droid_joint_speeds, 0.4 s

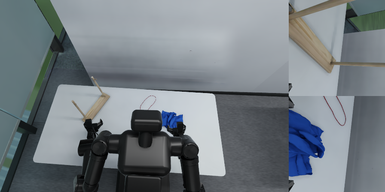R joints 57 -9 -4 -142 -6 27 4, 259 -239 167, 81 10 -57, 14 -99 2, 107. L joints 53 15 23 -123 28 12 2, 273 437 150, 86 19 -48, 21 -98 -1, 107. Camera -176 -1 1504, 46 2 -89, 5 -100 0

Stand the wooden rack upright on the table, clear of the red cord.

[0.00, 0.00, 0.00, 0.00, 0.00, 0.00, 0.00, 0.00, -0.17, 0.15, 0.15, 0.39, 0.28, -0.18, 0.08, 0.00]
